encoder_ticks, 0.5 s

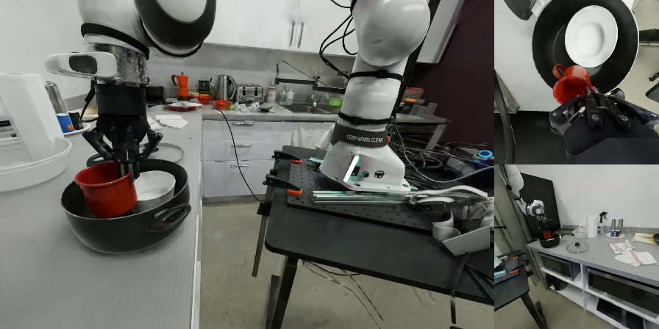R joints -15 26 42 -131 -14 152 -78, 459 288 153, -6 20 -98, -92 -39 -3, 5. Camera 178 559 360, 17 -88 -45, -97 -23 7
1873,2342,2527,555,1887,3782,1165,5

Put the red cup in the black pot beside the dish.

1955,2433,2431,583,1822,3855,1206,0
